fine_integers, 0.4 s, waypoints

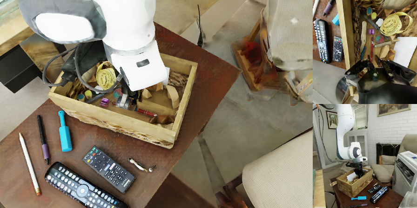R 433 62 65, 3 -8 -100, -40 91 -9, 21. Camera 641 -85 545, -31 33 -89, 74 68 -1
43258,6194,6451,-6448,30546,-1325,2124

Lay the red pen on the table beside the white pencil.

42657,6205,3169,-6416,30536,-1332,2058
